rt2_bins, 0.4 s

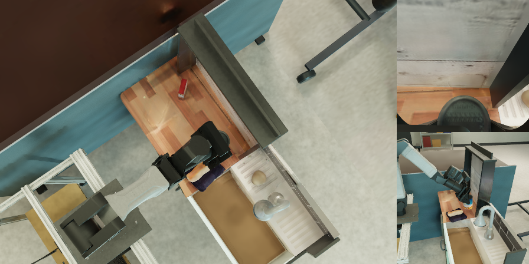R 403 14 84, 81 -3 -59, -4 -100 1, 62. Camera 292 -45 1339, 7 9 -99, 82 -57 0

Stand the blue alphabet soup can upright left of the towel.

0 96 155 129 128 129 145 80
